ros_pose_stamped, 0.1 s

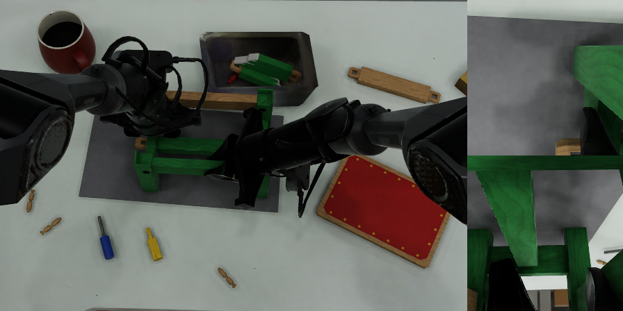R 336 57 88, 5 68 -73, -100 7 -1, 14. L 419 150 59, 26 -3 -97, -3 -100 2, 32. Camera -23 23 955, 40 1 -92, 2 -100 0
right_pose: {position: {x: 0.3361, y: 0.0570, z: 0.0876}, orientation: {x: -0.635, y: 0.679, z: 0.250, w: 0.272}}
right_gripper: {position: 0.0144}
left_pose: {position: {x: 0.4185, y: 0.1498, z: 0.0591}, orientation: {x: 0.991, y: -0.013, z: 0.129, w: 0.012}}
left_gripper: {position: 0.0317}

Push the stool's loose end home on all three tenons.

right_pose: {position: {x: 0.3342, y: 0.0519, z: 0.0817}, orientation: {x: -0.635, y: 0.681, z: 0.250, w: 0.266}}
right_gripper: {position: 0.0000}
left_pose: {position: {x: 0.4137, y: 0.1522, z: 0.0825}, orientation: {x: 0.991, y: -0.014, z: 0.131, w: 0.011}}
left_gripper: {position: 0.0325}
